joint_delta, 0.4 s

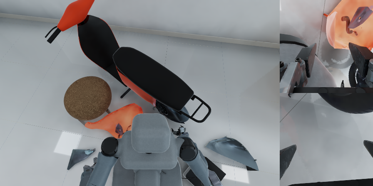R joints -105 57 29 91 23 6 -11, 281 -322 84, 76 22 -61, 27 -96 -2, 101. L joints 157 -73 -58 -116 -119 32 7, 6 329 222, 56 -30 -77, 81 3 58, 50. Camera -104 29 1587, 47 2 -88, 0 -100 -2

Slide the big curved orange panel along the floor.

L427555571527488425474494
